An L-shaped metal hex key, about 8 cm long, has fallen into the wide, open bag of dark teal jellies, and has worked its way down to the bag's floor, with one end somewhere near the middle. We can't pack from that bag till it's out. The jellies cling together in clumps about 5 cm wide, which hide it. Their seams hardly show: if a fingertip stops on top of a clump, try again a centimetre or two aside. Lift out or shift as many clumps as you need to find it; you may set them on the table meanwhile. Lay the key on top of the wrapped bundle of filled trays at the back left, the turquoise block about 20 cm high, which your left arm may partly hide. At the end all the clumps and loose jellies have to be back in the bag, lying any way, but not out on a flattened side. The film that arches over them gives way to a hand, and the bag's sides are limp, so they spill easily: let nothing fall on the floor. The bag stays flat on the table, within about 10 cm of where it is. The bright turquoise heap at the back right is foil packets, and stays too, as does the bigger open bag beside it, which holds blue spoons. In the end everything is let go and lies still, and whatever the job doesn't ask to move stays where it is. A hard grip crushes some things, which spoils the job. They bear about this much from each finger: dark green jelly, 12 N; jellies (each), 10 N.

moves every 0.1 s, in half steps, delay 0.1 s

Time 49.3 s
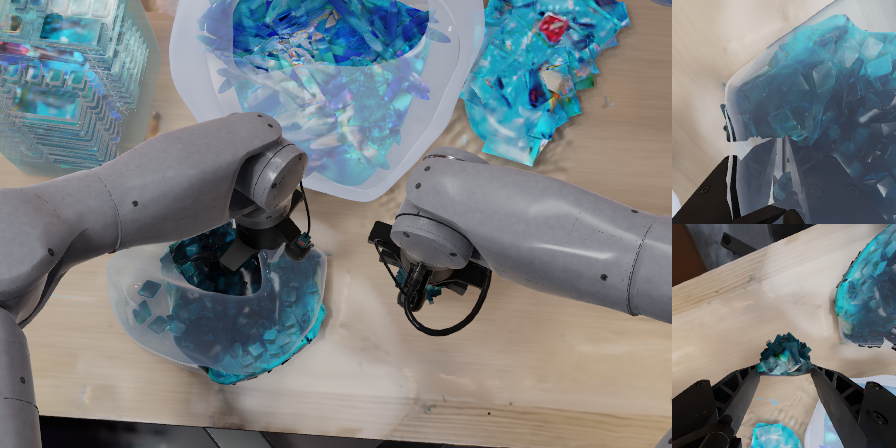C572 R525743311500600500409500541051e580640275 L472772324498598482440484421012e422668294

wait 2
L500500500500500500495
L500502500500500500495
L500502498500500500493
L500500498500500500494
L500500498500500500495
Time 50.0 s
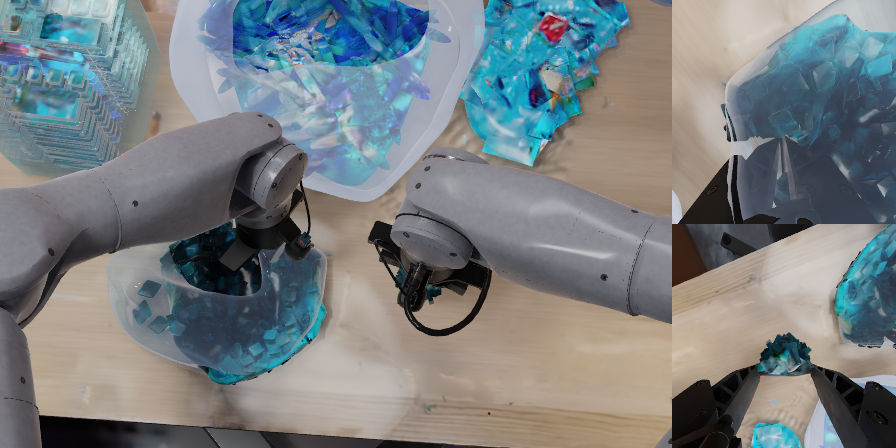C572 R525743311500600500409500541051e580640275 L472772324498598482440484421005e422668294

L500500498500500500495
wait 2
L500496500495500495495
L500494502492498489495
L501486508488494482495
L501482508483494477495
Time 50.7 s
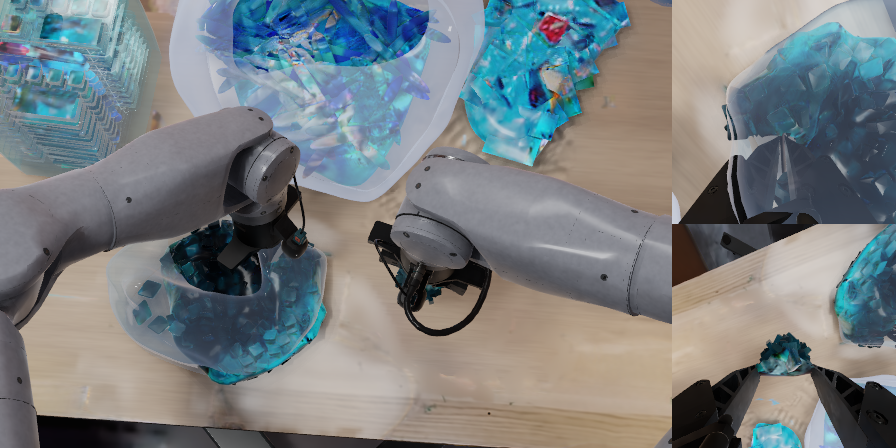C572 R525743311500600500409500541051e580640275 L473771323503598478439484422005e421668294

L504480511483492475495
L507480513483490477495
L512480512486490478495
L518480511488490480495
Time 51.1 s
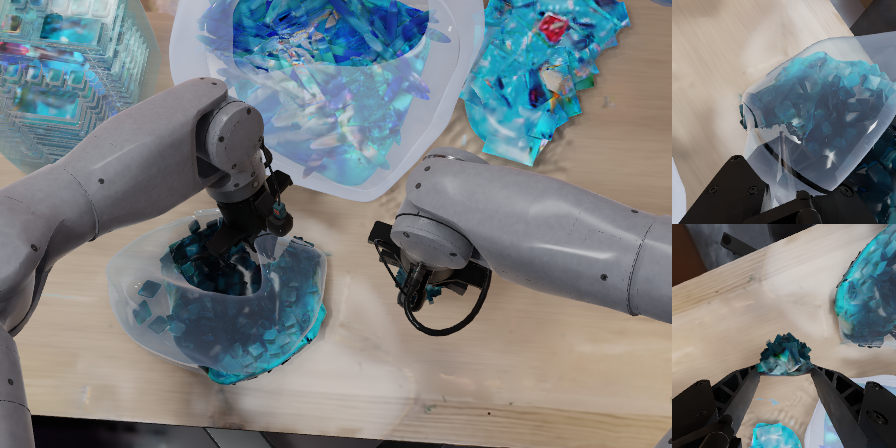C572 R525743311500600500409500541051e580640275 L474767325523591466441485421005e419670293

L526482507493488487495
L532484506497486494495
L535480504500488498495
L537476503500488498495
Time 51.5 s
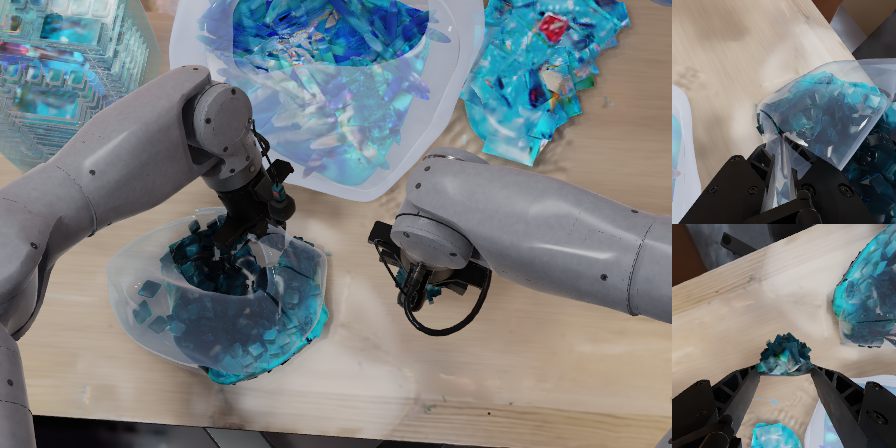C572 R525743311500600500409500541051e580640275 L479764326531589465448485416005e419670293

L531454502503490504495
L521436502506492511495
L500414512511492516495
L478404524515490517495
